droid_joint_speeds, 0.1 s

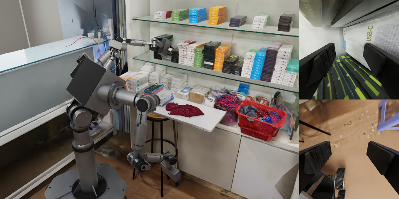R joints 119 -89 -60 -79 12 52 -10, 491 -394 -365, 26 3 -97, 2 -100 -2, 72. L joints -79 65 61 -52 -87 47 20, 1055 311 321, 83 22 -51, -50 -12 -86, 55. Base. Camera -417 -1339 928, 53 72 -44, 80 -60 0

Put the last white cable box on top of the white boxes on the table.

[0.00, 0.00, 0.00, 0.00, 0.00, 0.00, 0.00, 0.01, -0.15, -0.07, 0.08, -0.40, 0.25, -0.02, -0.36, 0.25, 0.000, 0.000, 0.00]
